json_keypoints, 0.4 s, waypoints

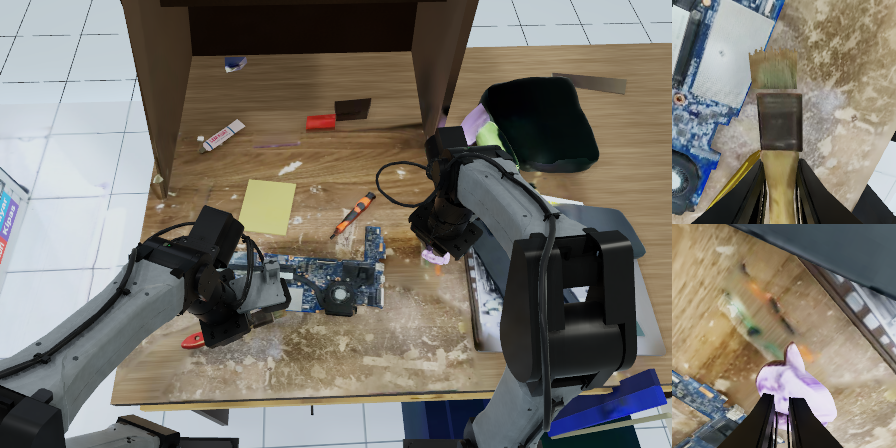R 340 -193 60, 3 -1 -100, -70 -71 -1, 10. L 204 131 59, 3 -19 -98, -93 -37 5, 22. Camera -15 -12 787, 48 -1 -88, 1 -100 1
{"right": {"points": [336.8, -190.9, 179.7, 350.5, -181.9, 59.9, 329.3, -203.5, 59.6]}, "left": {"points": [200.7, 154.2, 176.3, 184.0, 123.4, 59.6, 223.5, 138.9, 57.6]}}

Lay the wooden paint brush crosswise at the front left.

{"right": {"points": [345.5, -179.2, 133.1, 353.9, -175.3, 13.0, 339.4, -189.1, 13.2]}, "left": {"points": [163.3, 179.3, 138.9, 154.3, 147.3, 23.1, 174.2, 148.2, 23.1]}}
